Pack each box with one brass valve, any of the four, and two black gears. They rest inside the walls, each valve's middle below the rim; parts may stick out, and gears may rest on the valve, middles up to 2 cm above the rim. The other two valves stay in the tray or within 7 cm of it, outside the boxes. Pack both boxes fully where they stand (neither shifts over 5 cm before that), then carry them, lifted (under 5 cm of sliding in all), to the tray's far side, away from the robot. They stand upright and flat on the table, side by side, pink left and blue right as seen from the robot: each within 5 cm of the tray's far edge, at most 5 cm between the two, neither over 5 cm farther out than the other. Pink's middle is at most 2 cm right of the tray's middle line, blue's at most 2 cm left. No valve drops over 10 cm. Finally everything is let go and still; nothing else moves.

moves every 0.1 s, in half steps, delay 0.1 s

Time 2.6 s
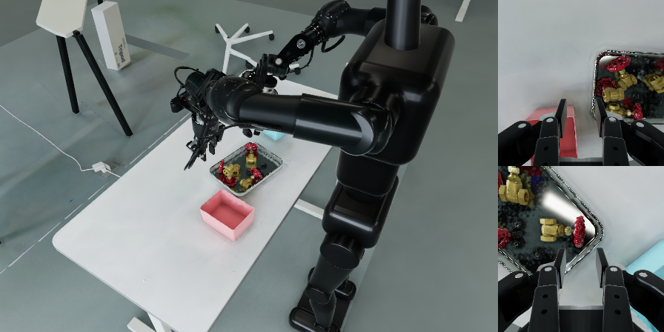C545 R500717509479598502502503400034e562627535 L461703463495599509568497574035e488613406

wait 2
R496522500
R490544498
R491562496
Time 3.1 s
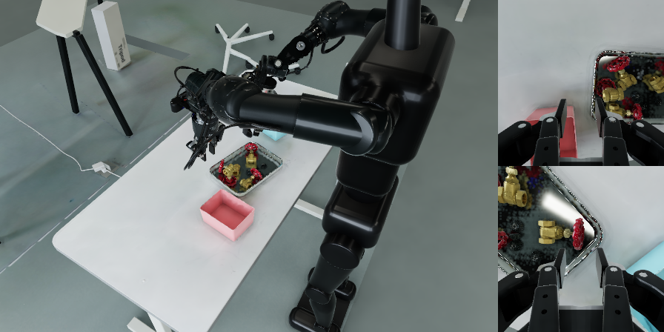C545 R499720509478598503503503400034e562629534 L461703463495599509568497574035e488613406

R489568496e476522463
R493556497e477512465
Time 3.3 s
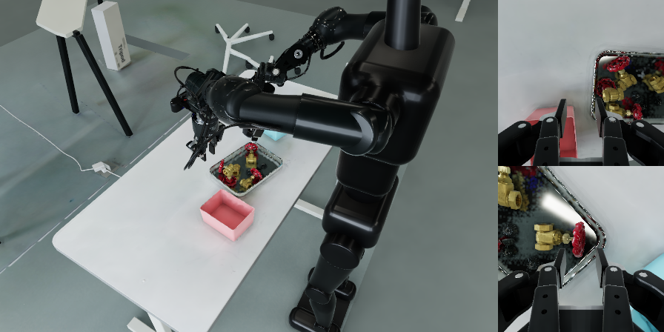C545 R498726508478598502502503400034e560632531 L461703463495599509568497574035e488613406

R492538503
R493524502
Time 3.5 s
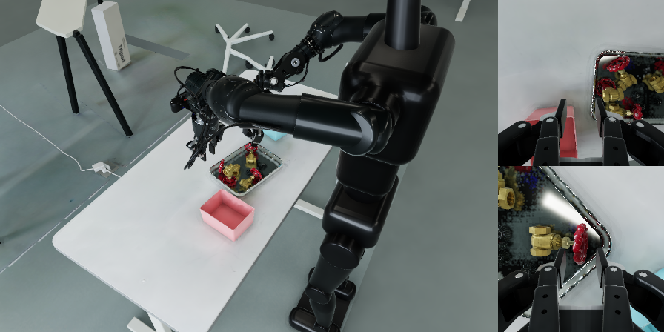C545 R497731508479598502502503400034e558633528 L461703463495599509568497574035e488613406

R498520499
R498510499499500497466
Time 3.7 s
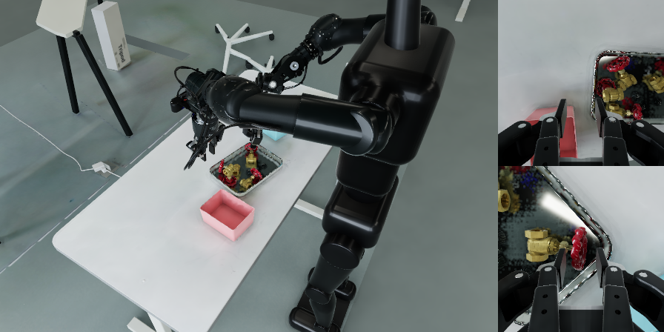C545 R496734508479598503502503400034e558635527 L461703463495599509568497574035e488613406

R498506499499500497466
R500504500500500500478
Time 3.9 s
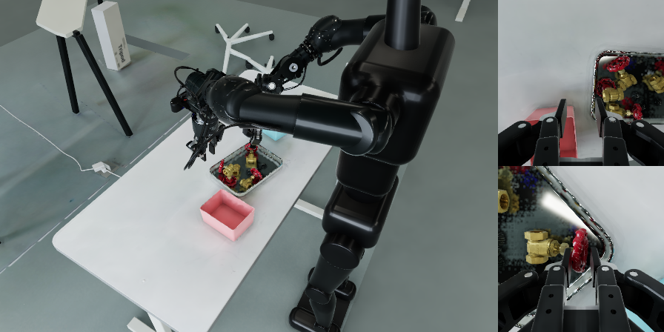C545 R496734509479598502502503400013e557635526 L461703463495599509568497574035e488613406

R503502499500500500488
R503502499500500500488
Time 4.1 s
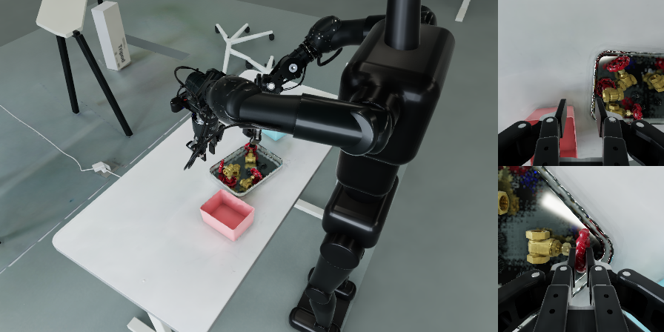C545 R496734508479598502502503400013e557635526 L461703463495599509568497574035e488613406

R503502499500500500488
hold
